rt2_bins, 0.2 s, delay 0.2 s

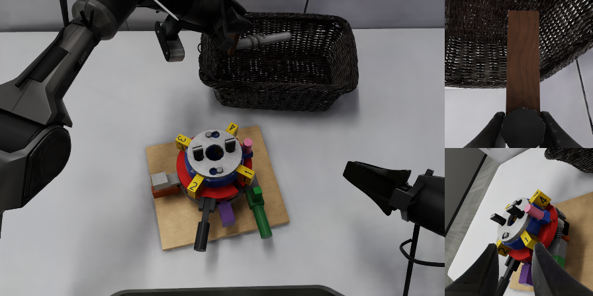R 235 -173 207, 58 77 -26, 40 -54 -74, 23. L 520 -29 195, 33 -69 -64, 93 34 12, 20. Camera -9 9 698, 50 -1 -87, -1 -100 1

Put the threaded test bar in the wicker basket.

0 128 128 128 128 128 128 195 128 128 124 128 126 128 255
